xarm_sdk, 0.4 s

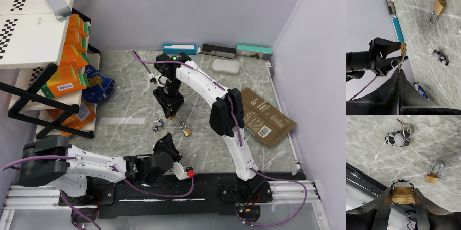R 307 -12 116, -14 22 -97, 56 -79 -26, 37. L 178 -10 146, 75 -56 -35, -22 29 -93, 2. Camera -202 26 943, 51 -5 -86, -3 -100 4
right.set_servo_cartesian([307.4, -12.0, 116.0, -165.1, -0.5, 35.3])
right.set_gripper_position(352)
left.set_servo_cartesian([177.6, -10.1, 146.1, -110.6, 5.2, -128.9])
left.set_gripper_position(16)

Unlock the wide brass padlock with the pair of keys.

right.set_servo_cartesian([297.9, -13.7, 125.3, -161.6, 0.7, 38.7])
right.set_gripper_position(0)
left.set_servo_cartesian([179.1, -13.3, 149.6, -109.8, 4.7, -129.2])
left.set_gripper_position(0)
